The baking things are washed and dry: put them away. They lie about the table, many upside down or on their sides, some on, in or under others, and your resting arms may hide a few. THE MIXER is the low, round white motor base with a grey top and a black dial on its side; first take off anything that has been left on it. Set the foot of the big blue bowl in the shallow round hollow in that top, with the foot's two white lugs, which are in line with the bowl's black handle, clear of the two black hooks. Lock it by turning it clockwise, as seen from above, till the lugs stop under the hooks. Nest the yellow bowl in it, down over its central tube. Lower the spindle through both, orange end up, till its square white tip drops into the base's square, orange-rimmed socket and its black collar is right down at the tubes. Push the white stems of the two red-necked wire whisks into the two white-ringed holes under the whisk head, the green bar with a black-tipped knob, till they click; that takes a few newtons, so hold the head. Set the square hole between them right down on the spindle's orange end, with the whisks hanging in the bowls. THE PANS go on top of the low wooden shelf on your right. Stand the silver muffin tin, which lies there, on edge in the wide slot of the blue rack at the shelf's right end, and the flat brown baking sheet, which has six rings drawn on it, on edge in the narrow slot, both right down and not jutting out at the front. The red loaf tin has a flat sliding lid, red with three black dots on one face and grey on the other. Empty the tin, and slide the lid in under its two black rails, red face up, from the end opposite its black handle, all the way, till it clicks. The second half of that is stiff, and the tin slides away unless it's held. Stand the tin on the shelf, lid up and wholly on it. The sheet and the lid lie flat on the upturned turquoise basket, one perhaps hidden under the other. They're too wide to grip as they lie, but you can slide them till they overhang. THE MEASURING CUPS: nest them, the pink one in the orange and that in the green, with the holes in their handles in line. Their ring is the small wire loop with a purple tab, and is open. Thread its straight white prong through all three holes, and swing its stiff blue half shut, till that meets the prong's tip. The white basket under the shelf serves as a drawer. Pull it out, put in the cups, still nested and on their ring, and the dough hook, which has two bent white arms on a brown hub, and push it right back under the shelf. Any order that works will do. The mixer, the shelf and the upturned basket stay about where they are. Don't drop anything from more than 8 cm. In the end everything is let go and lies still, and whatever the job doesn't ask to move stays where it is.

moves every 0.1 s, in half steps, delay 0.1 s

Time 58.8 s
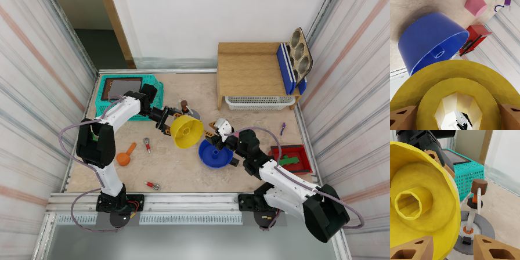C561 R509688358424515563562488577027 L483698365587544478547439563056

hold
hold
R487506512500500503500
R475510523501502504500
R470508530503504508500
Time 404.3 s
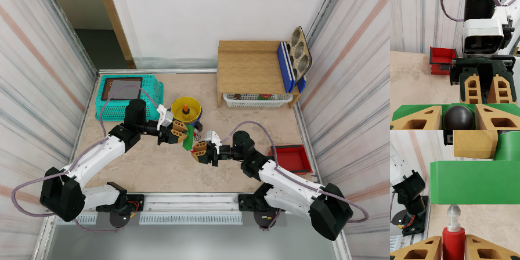C561 R494685330402515509511517598014 L490672342598515489491484402022

hold
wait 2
R498494501
R496490501
R496488501
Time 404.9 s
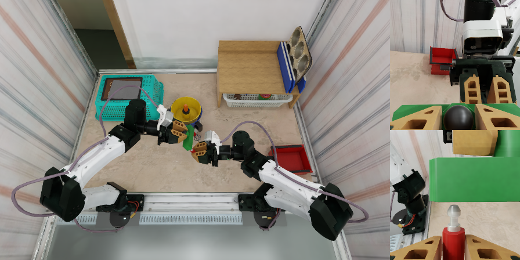C561 R494685330402515509512518598014 L490672342598515489491484402022

R496488501
R494490502
R493490500
R491484501
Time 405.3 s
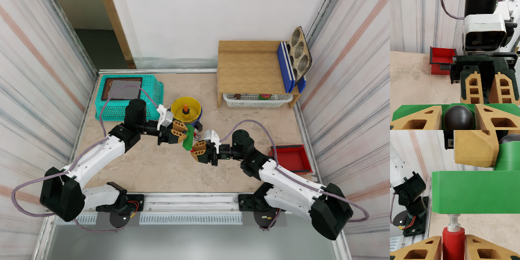C561 R494683330402516509512518598014 L490672342598515489491484402022

R491482504
R491482504
R489480505
R489474505
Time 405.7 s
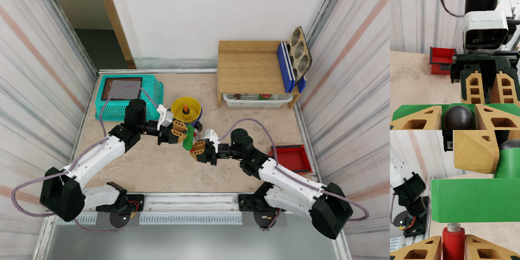C561 R493682330402517509512518598014 L490672342598515489491484402022

R489474505504498505490
R488474504504498505490
R489476505
R489474505504500505490
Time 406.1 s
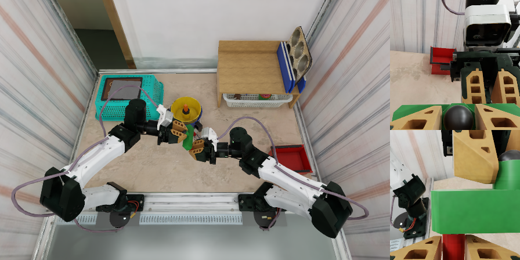C561 R492681330402517509512519597014 L490672342598515489492483402022

R500500500500500500490
R500500500 L503498498
L503498498
L503498498
R497494500 L503498498
R494490502
R492486503
R491480504502498503490
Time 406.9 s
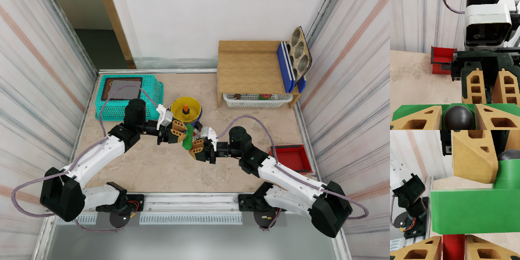C561 R492681331402519509513520597014 L490672342598515490492483402022

R488476504504498505490
R500500500500500500490 L503498498
R500500500 L503498498
L503498498
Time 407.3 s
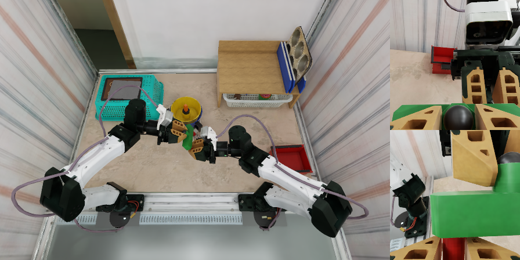C561 R492681331402519509513520597014 L490672342598515490492483402022

L503498498
R502504499502500503490 L503498498
R504508499504498505490 L503498498
R506514498506498508490 L503498498
R508518497508496511490 L503498498
R506516495506496508490
R506514495502496506490 L502496499
R505514496 L498496501
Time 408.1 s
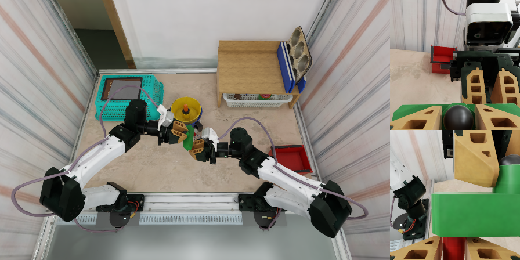C561 R492681330402515508511518598014 L490672342598516490492483402022

R505514496 L498496501
R503514498 L498496501
R503514498 L498496501
R503514498 L498496501
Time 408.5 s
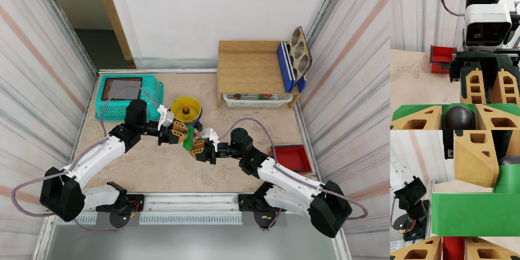C561 R492681330401514508510517598014 L491672342598516489492483402022

R503514498 L497496502
R503514498 L498496501
R502514499 L498496501
R502514499
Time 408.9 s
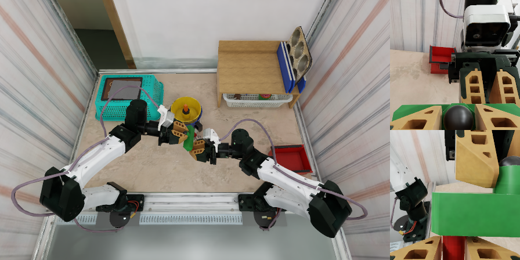C561 R492681330401512507509516598014 L491672341598515489492483402022

R502514499496502495490
R502514499496500495490
R500512500
R500508500
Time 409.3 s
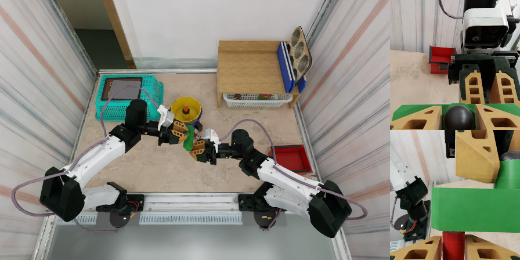C561 R493682330401512507509517598014 L491672341598515489491483402022

R500506500
R500504500
R500504500
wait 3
R503506500
R506510498
R509514496
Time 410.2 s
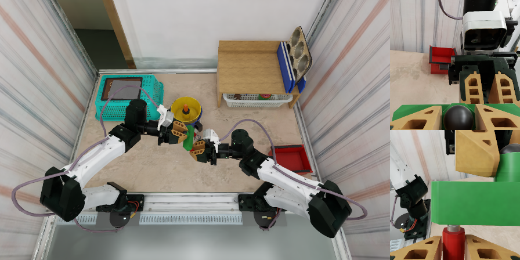C561 R493683330401513507509518598014 L491672341598515489491483402022

R511518495499502498490
R509514496
R506506498
R502480503510502507490
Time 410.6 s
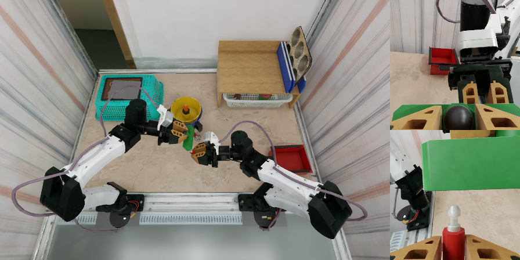C561 R494689329402519506510523597014 L491672341598514488490484402022

R501472504513502511490
R501470504514502512490
R501468504515502511490
R501468504515502511490
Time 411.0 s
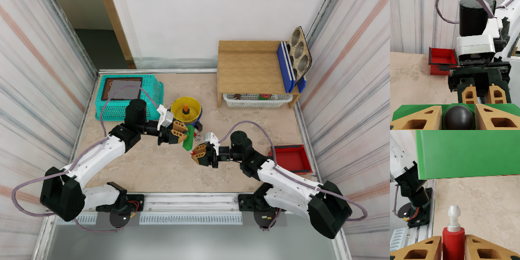C561 R495689329402520506511523597014 L491672341598514488490484402022

R499466506515502511490
R498472504513502511490
R498478504509500509490
R497486502506500505490
